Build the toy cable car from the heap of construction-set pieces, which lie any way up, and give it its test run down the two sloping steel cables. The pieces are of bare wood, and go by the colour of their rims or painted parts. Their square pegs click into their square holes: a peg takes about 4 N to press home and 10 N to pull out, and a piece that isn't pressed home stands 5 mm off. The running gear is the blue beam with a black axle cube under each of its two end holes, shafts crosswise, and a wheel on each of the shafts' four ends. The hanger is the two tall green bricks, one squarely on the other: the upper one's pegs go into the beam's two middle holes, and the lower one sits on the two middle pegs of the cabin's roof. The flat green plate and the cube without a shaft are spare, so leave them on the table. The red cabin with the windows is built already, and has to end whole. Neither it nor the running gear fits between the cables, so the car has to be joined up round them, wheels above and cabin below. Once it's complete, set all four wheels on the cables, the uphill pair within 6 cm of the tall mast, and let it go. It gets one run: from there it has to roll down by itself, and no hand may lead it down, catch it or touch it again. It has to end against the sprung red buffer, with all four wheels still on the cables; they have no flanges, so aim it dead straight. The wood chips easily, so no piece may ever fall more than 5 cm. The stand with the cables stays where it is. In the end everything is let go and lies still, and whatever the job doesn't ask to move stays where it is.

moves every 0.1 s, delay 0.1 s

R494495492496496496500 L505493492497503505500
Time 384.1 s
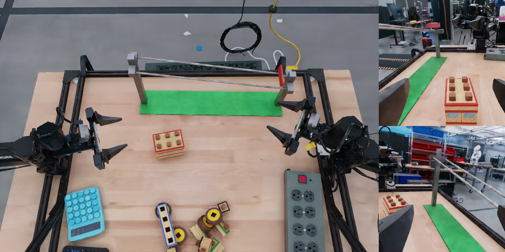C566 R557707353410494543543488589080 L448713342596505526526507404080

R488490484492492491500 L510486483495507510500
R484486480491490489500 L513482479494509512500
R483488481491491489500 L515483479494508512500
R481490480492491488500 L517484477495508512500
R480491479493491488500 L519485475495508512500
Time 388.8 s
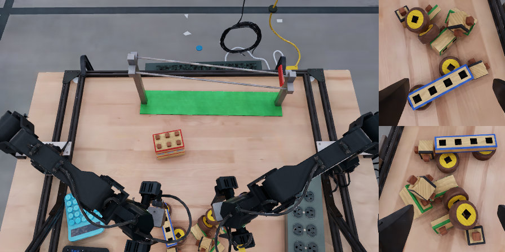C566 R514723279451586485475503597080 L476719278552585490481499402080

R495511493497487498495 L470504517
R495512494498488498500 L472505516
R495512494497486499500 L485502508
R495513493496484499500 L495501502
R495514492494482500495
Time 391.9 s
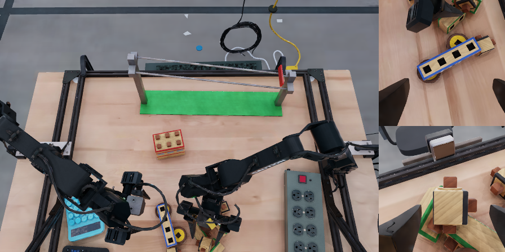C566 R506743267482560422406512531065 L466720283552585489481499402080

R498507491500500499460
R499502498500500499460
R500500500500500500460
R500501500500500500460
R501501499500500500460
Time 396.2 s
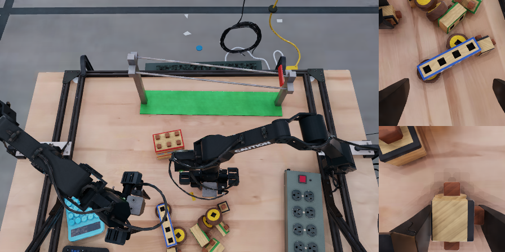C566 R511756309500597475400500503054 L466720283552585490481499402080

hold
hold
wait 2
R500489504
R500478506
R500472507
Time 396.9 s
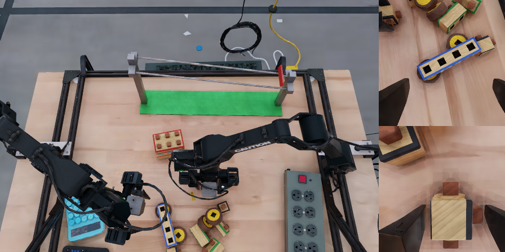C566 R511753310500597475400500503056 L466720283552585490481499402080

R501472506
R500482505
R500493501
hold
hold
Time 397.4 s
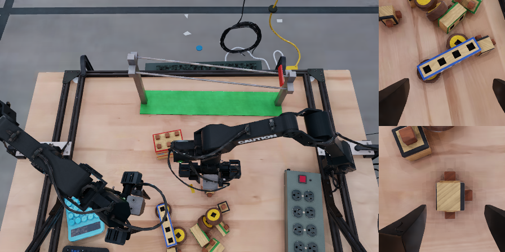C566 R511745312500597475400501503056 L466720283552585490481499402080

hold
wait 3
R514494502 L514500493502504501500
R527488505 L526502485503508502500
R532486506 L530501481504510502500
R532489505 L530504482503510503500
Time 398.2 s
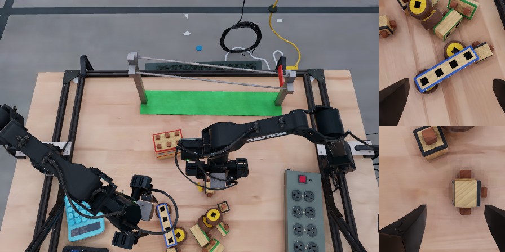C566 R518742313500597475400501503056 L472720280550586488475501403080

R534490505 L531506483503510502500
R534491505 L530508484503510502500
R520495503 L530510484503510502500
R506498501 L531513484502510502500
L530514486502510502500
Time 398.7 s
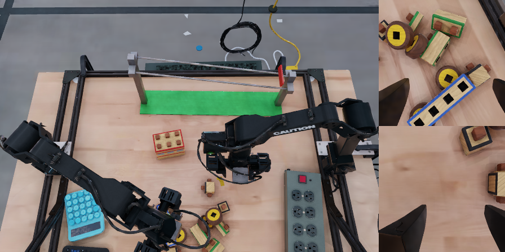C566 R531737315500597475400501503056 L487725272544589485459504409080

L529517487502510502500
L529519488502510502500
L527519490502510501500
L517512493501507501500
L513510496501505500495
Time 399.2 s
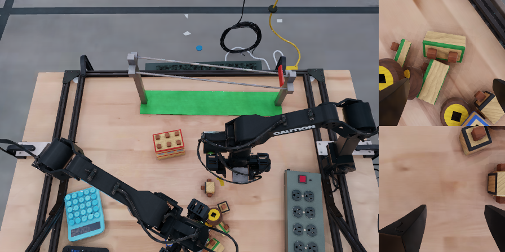C566 R531737315500597475400500503056 L502735266538590480443505418080

L512511496501504500495
L512512496501505501500
L509510496500504501500
L508507498500503500500
L506506498
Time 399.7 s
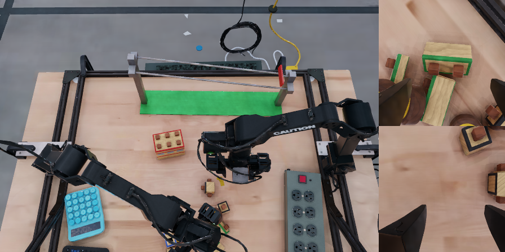C566 R531737315500597475400500503056 L507740265535591478438505421076

L505505498500502500500
L505503498
L504503498500502500500
L503503498
L503503499501502500500
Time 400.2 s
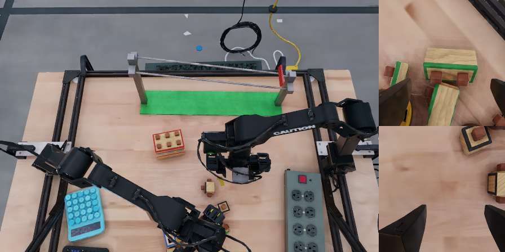C566 R531737315500597475400500503056 L509742264535591477437505423076

L503504499
hold
hold
hold
hold
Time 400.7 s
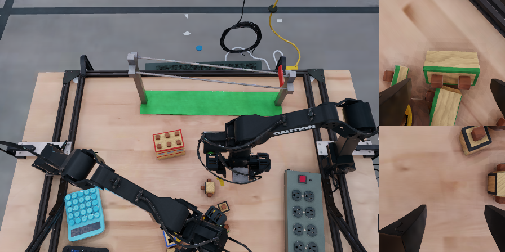C566 R531737315500597475400500503056 L510742264535591477435506424076

L503508498499502503500
L505518497498504505500
L506520495498504504500
L506519495
L506519493
L507519493
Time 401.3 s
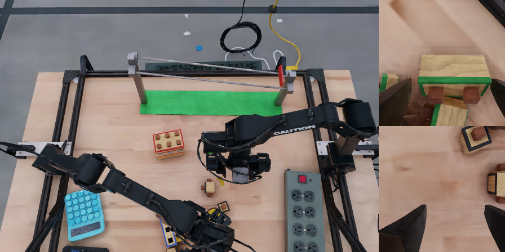C566 R531737315500597475400500503056 L512751262529592474432501426076

L504512496500500500460
L500503498500500500460
L499500499500500500460
L500500500500500500460
L500500501500500500460
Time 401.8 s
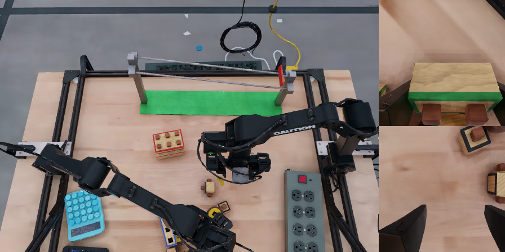C566 R531737315499597475400500503056 L513755261529592474432501427063

L501489500
L500480500
L499474500
L498474500
L499485500
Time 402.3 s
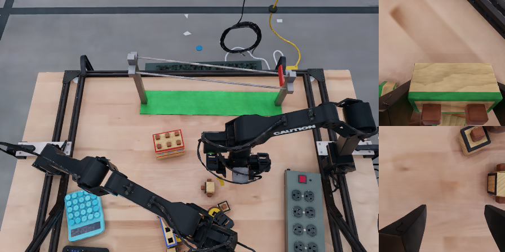C566 R531737315499597475400500503056 L513747261529592474432501427063

L500495501
hold
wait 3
R514500502 L493492510504501501490
R528499504 L486484521507502502490
R532499506500500499500 L482479525509502502490
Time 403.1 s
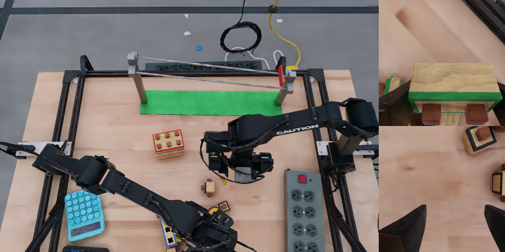C566 R534737315500597475400501503056 L511743263528593477431502427063

R532500505 L482479525509502502490
R532502505 L481480525509503502490
R533504504 L480481526509503503490
R519501502 L488488516505502502490
R507500501 L487493518507502502490
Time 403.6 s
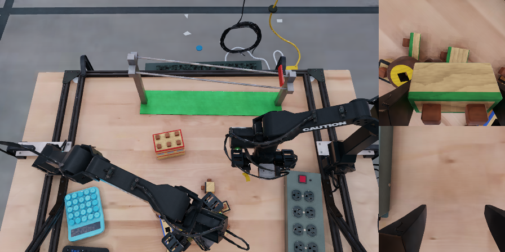C566 R551738318501597475400501503056 L503732276523597490428510432063

L483495525510504504490
L485495523509504503490
L490506524510504504490
L492516527512505505490
L494516522510505505490
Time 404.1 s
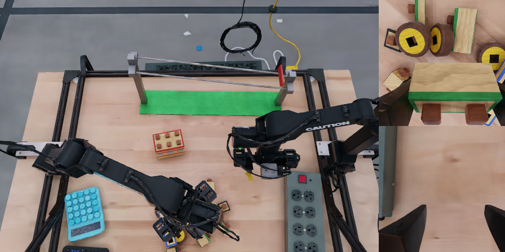C566 R551737318500597475400501503056 L497732286518598502423515438063

L493515523509505506490
L491517526511506507490
L492515522510505506490
L492514523510505506490
L489516527511506508490
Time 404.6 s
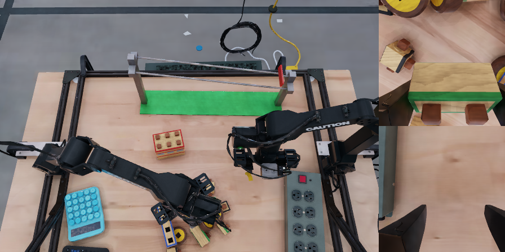C566 R551737318500597475400501503056 L493739298509598518416517448063

L491513522509505507490
L490511522509506507490
L488513526510507509490
L490510521508506507490
L489510521508506508490
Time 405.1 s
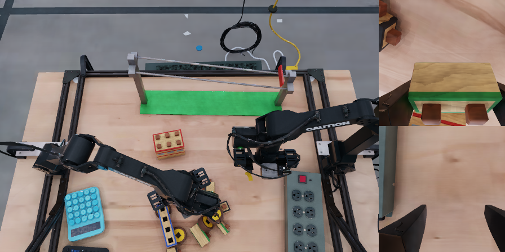C566 R551737318500597475400501503056 L488745310499594533409513460063

L486512526510508510490
L489509520508506509490
L489508519507506509490
L487509523508507510490
L489516518507505508490
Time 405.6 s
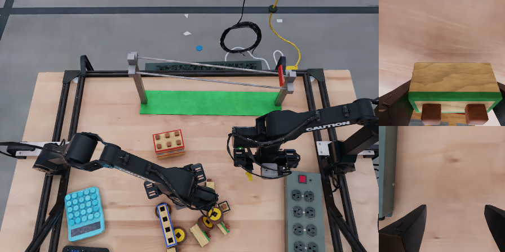C566 R551737318500597475400501503056 L482749320490589545404504472063

L496519507503502503490
L499515500
L499509500
L500504500
L499502501
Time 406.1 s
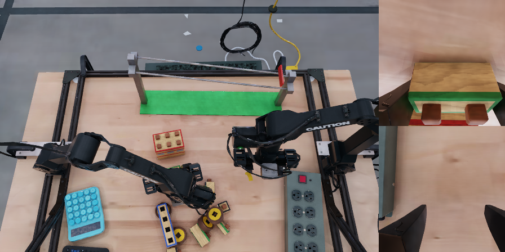C566 R551737318500597475400501503056 L480755324488586549403500475063

L499502500500500501514
L499502500500500501514
L499501500500500501512
hold
hold
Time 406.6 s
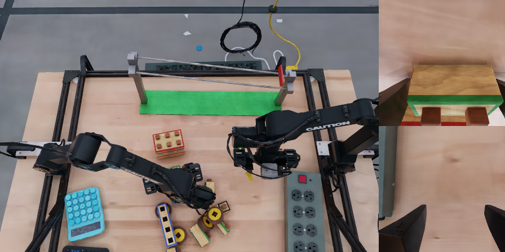C566 R551737318500597475400501503056 L480756324487586549403500475076

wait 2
L502491495
L503484491
L503483491
L502491494
L501492495
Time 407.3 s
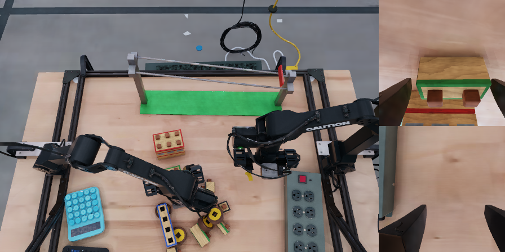C566 R551737318500597475400501503056 L481751321487586549403500475076

L499492496
L500491496
L500494496
L500494497
L500495498
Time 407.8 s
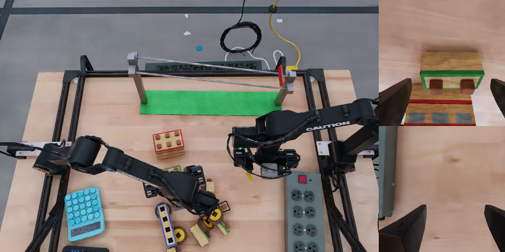C566 R551737318500597475400501503056 L482747319487586549403500475076

L500496498
L500496498
L500496497
L500497498
hold
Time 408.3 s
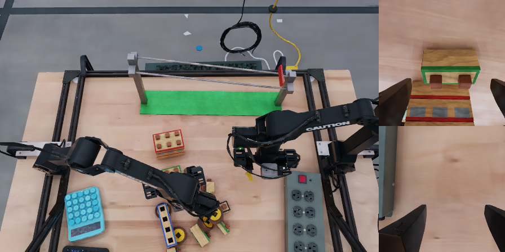C566 R551737318500597475400501503056 L482745318487586549403500475076

hold
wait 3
L504497498498496494500
L508495496495491488500
L512493496493488484500
L512493496493487484500
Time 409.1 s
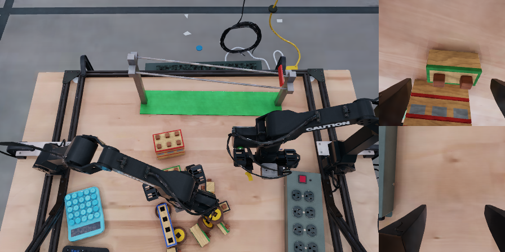C566 R551737318500597475400501503056 L484744317492589545406508468076

L511494496494487485500
L512496496493488485500
L513500496492488485500
L513502496492488486500
L513505495492488486500
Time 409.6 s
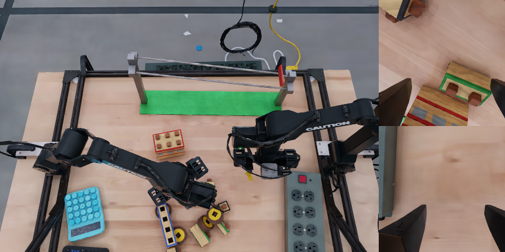C566 R551737318500597475400501503056 L490742315507594534420526446076

L513507496492488486500
L514509496491488486500
L513509496490488486500
L512509496490489486500
L512508496490489486500
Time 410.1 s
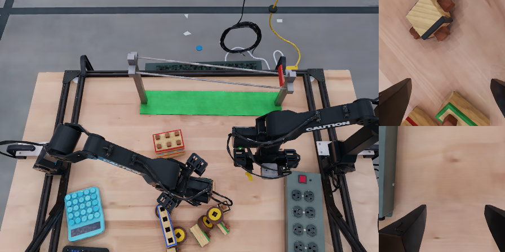C566 R551737318500597475400501503056 L496746312524594524441534427076

L511507497490489487500
L511505497489489487500
L510504497489489487500
L509503498489489487500
L508502498488490487500
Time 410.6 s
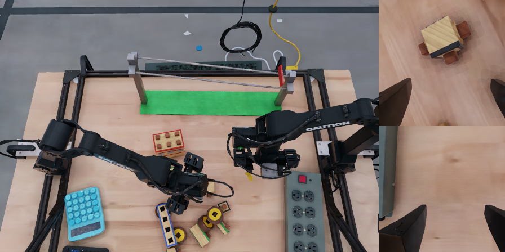C566 R551737318500597475400501503056 L501750311541590514464531412076

L508501498488491488500
L506500497488491488500
L505498499488491488500
L504497499487491488500
L503496499487492488500
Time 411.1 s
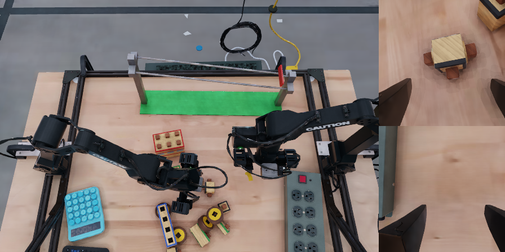C566 R551737318500597475400501503056 L504750310558581505485517403076

L503494499487492488500
L502494500487493489500
L501496500492496493500
L500499500497498498500
hold
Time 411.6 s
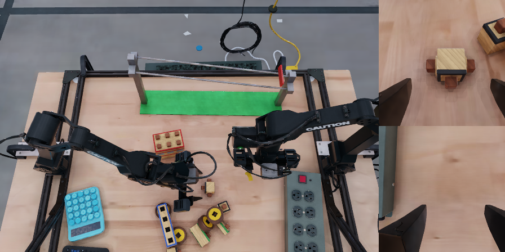C566 R551737318500597475400501503056 L505748309570571498498500400076

hold
hold
hold
L507503500
L515507500
L516511500
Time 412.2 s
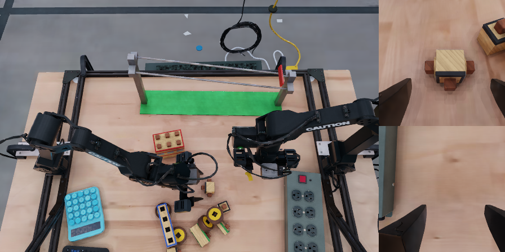C566 R551737318500597475400501503056 L508749309570571499498500400076

L514511500499501499500
L513513500
L513513499
L508507499500500500460
L502503499500500500460
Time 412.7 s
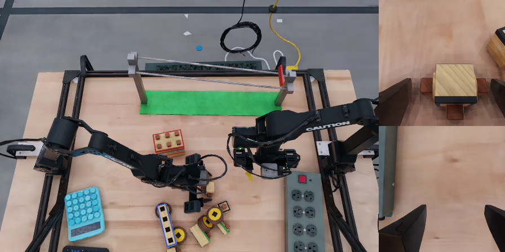C566 R551737318500597475400501503056 L514755309571571498498499400070

L500501499500500500460
L500501500501500500460
L499501500500500501460
L499501499500500501460
L500490500
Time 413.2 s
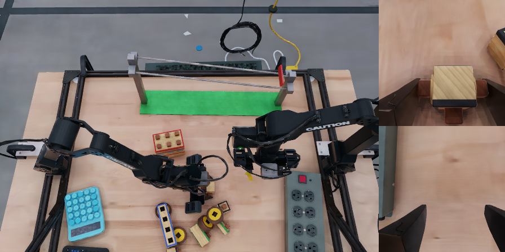C566 R551737318500597475400501503056 L514755309570571498498500400058

L500480500
L500474501
L499473501
L499484500
L500494501
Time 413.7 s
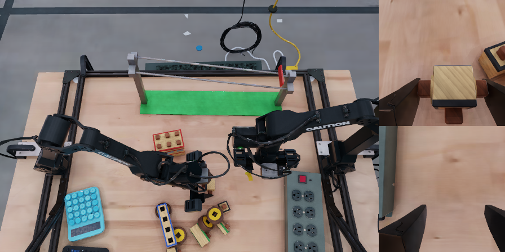C566 R551737318500597475400501503056 L514746309570571498497500400058

hold
hold
R507492511501504500500 L501499502505503500490
R513484521501509500500 L502499504511507501490
R513484522500509500500 L502499504512507501490
R515484521500509500500 L502498504512507501490
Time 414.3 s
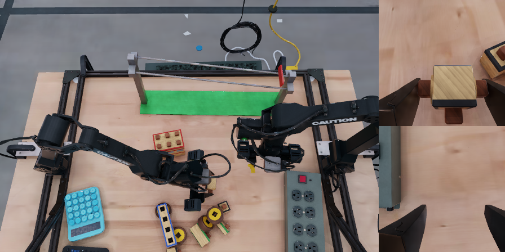C566 R554734323498597475401501511056 L515745310570572500491509401058

R518481522500510500500 L503498505513507501490
R516484518500509500500 L502499504511507502490
R508493509500505500500 L502499505512508502490
R501498501 L503497506514509502490
L503497506517511503490
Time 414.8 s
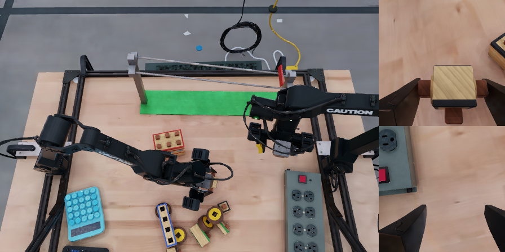C566 R560727330495597475403501522056 L516745312568573505478527406058

L503497506518511504490
L502498506517511504490
L502497506517511504490
L502497506517512504490
L503496506517512504490
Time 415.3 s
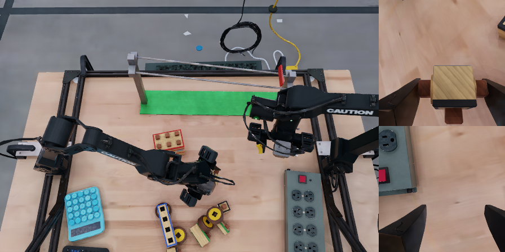C566 R560727330495597475403501522056 L517743315565574514456552427058

L502497506517512505490
L501497505517511505490
L501497506517511506490
L502495506516512505490
L502496506516512506490
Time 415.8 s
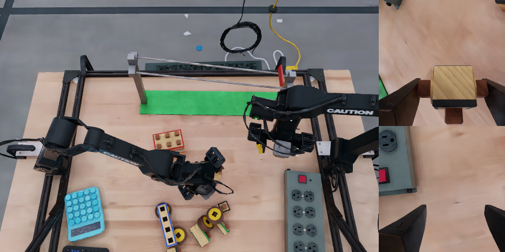C566 R560727330495597475403501522056 L518742318563575521438564455058

L501497506516511506490
L501497507516511507490
L501496506517512507490
L502495506516512507490
L501495506516512507490
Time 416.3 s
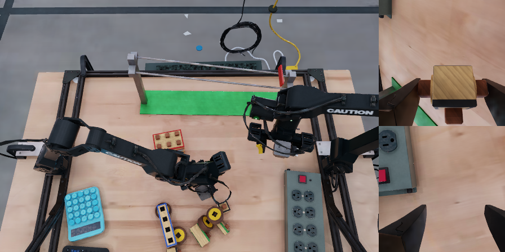C566 R560727330495597475403501522056 L519740321560575527425565484058

L501495505516512507490
L501496506516512508490
L501496506515512508490
L501498506515512508490
L501502505516512509490
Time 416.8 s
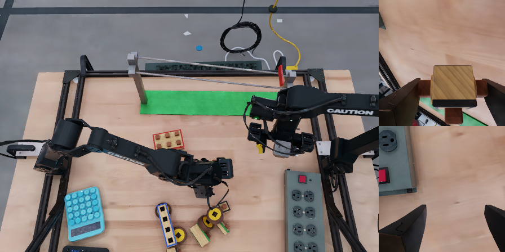C566 R560727330495597475403501522056 L519738324557575534418554517058

L501504505516511509490
L501507506515511509490
L501509505515512509490
L501512505514512510490
L501513505514512510490
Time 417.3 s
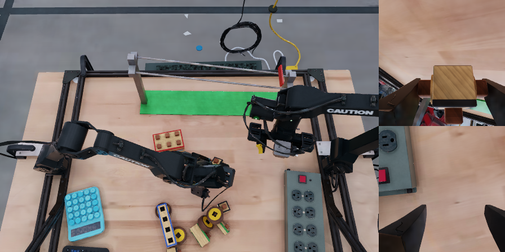C566 R560727330495597475403501522056 L520741326553574541418533547058

L502513505514512510490
L501514505515511510490
L501514505514511510490
L501515505513510510490
L501516502508507506490
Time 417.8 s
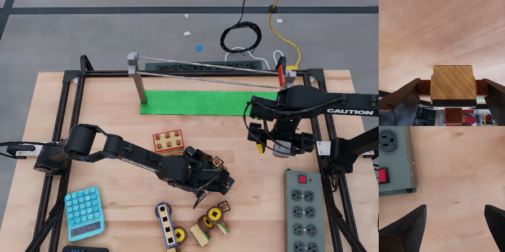C566 R560727330495597475403501522056 L520748329550572548427506568058

L500519501504503503490
L500516500
L500509501
L500503501
hold
